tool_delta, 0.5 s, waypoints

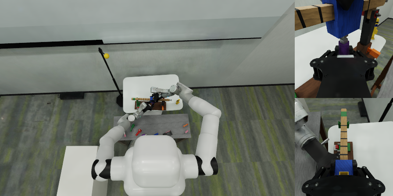R 16 1177 474, -71 71 4, 4 -1 100, 30. L 22 1278 470, 70 26 66, 69 1 -73, 22. Camera 1368, -2 93 38, 100 2 0

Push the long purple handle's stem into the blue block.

R500500500500500500470 L508502497499500500478
